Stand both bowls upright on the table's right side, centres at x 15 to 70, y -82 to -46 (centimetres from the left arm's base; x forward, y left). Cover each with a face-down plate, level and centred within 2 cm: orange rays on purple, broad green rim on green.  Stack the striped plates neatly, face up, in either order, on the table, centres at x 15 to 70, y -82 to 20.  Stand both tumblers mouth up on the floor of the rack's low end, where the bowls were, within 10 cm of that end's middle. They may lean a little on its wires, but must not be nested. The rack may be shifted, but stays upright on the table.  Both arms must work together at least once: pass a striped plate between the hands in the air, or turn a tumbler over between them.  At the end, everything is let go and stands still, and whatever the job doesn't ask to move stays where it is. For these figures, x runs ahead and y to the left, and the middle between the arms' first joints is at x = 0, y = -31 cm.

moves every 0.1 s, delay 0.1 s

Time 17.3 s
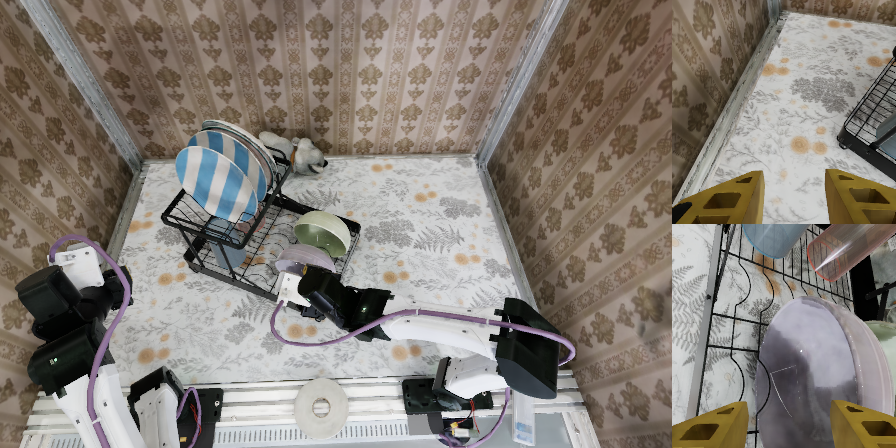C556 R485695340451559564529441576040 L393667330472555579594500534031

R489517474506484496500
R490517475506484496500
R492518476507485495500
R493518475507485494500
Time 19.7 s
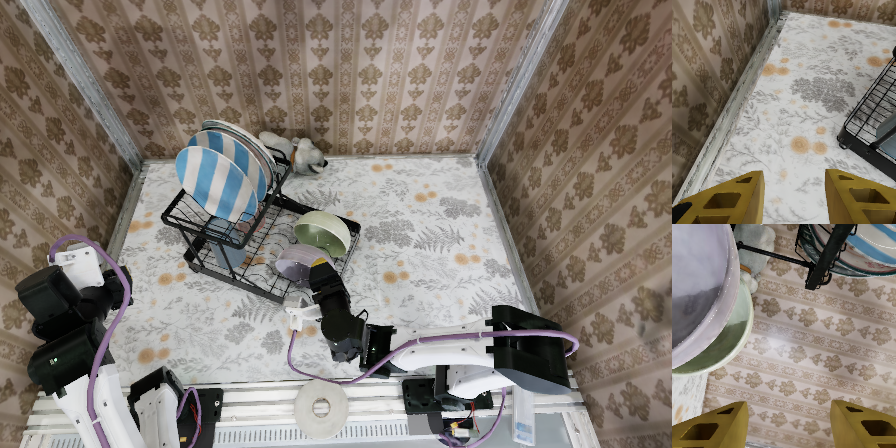C556 R497677342475507597474404500040 L393667330472555579594500534031

R469528488491478505500
R469528487491478505500
R468528487491478505500
R468528487491478505500
R468528487491478505500
R468528487491478505500
R468528487491478505500
R468528487491478505500
R468528487491478505500
R469528487491478505500
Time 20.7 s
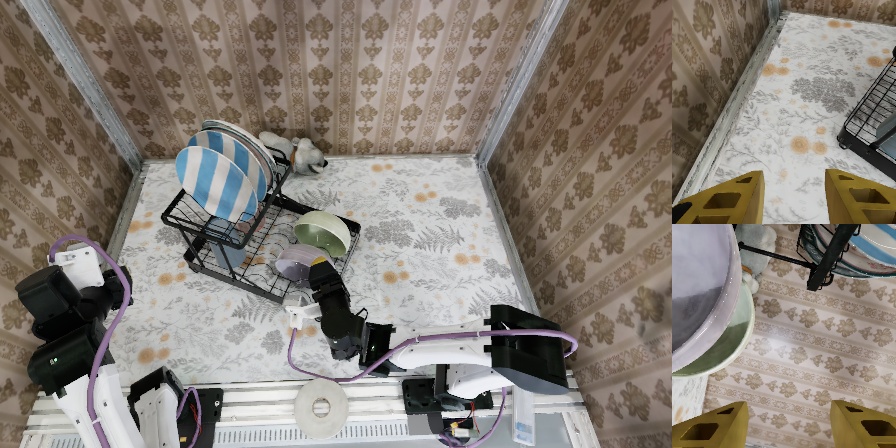C556 R497678343475507596474403500040 L393667330472555579594500534031

R471526487492479505500
R474522488493481504500
R476518489494483504500
R477516489494483505500
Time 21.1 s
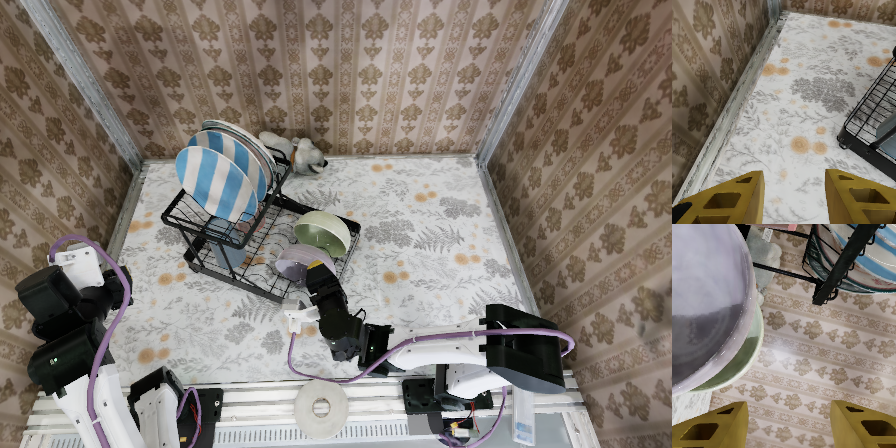C556 R494680342470509595474403501040 L393667330472555579594500534031

R478515489494484505500
R478515489494484505500
R478515489494484505500
R478515489494484504500
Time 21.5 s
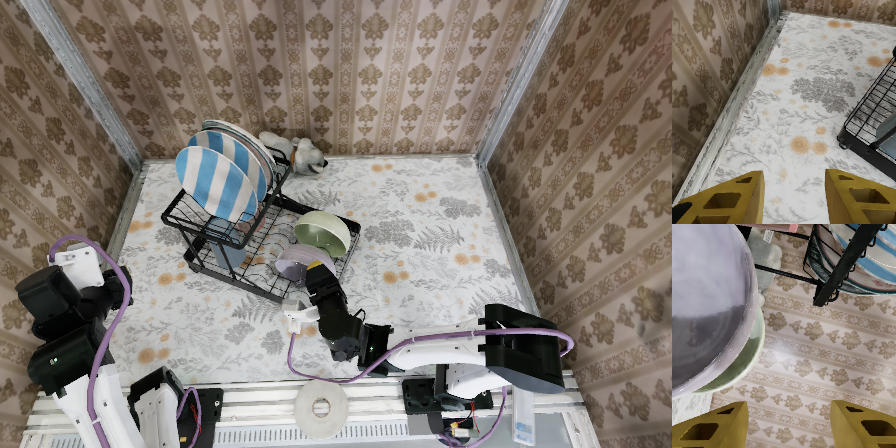C556 R494681342470509595474403501040 L393667330472555579594500534031

R478515489494484504500
R478514489494484504500
R479515490494484504500
R479515490494484504500
R478515489494484504500
R478515489494484504500
R500500500500500500500
hold
R497501499
R489502497498493503500
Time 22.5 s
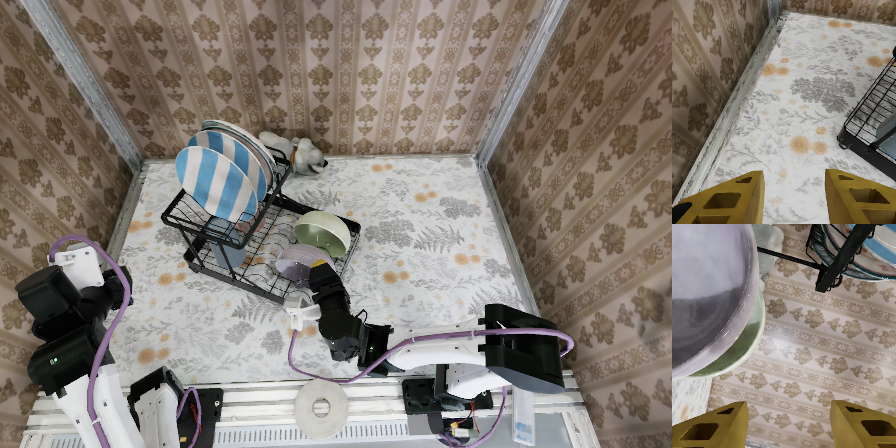C556 R497680343477508597472404501040 L393667330472555579594500534031

R484503496498490504500
R483503496498490504500
R483503496498489504500
R487502497498492503500
R495501499499497501500
